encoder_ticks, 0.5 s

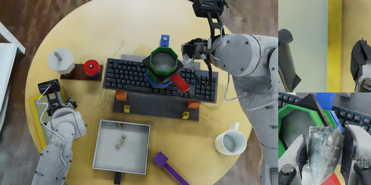R joints -22 -70 53 -87 -38 29 87, 566 -70 346, 48 40 -78, 29 -91 -29, 34. L joints 88 -83 -85 -105 100 36 -67, 408 365 64, 47 46 -75, 53 -83 -17, 52. Camera 221 22 918, 31 5 -95, 16 -99 0
1803,1248,2651,1055,1615,2383,3041,34,3053,1099,1082,853,3184,2458,1285,52

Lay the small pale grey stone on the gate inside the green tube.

1917,1203,2505,1127,1678,2358,3023,0,3053,1099,1082,853,3184,2458,1285,51
